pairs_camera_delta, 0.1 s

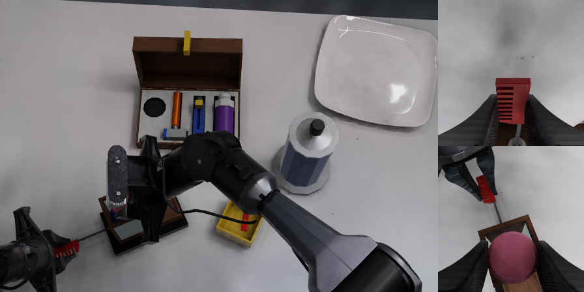R -149 86 859, -64 34 69, -7 -92 39, 39. L -266 180 939, 33 5 94, -39 -90 18, 22. Camera 985, 0 -39 -92

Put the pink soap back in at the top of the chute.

R: position x=-8 y=+1 z=+1 rotation rx=+0.6 ry=-0.3 rz=+0.5 grip=-39 | L: position x=+0 y=+0 z=+0 rotation rx=+0.0 ry=+0.0 rz=-0.1 grip=-22
